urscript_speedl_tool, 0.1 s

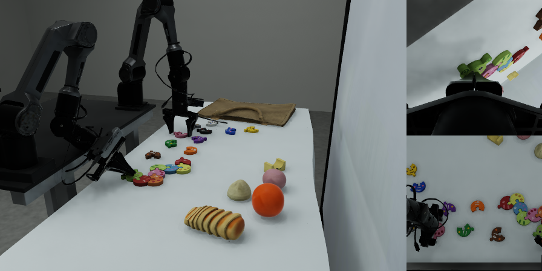R -208 435 898, 79 62 1, 42 -55 72, 0. L -87 441 1261, 0 100 1, -89 -1 46, 74. Camera 459, 0 34 94, 100 0 0

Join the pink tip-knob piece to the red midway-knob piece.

speedl(in_tool([0.000, 0.000, 0.000, 0.00, 0.00, 0.00]), a=5) # right
rq_move(255) # right
speedl(in_tool([0.000, 0.000, 0.000, 0.00, -0.01, 0.04]), a=5) # left
rq_move(168) # left
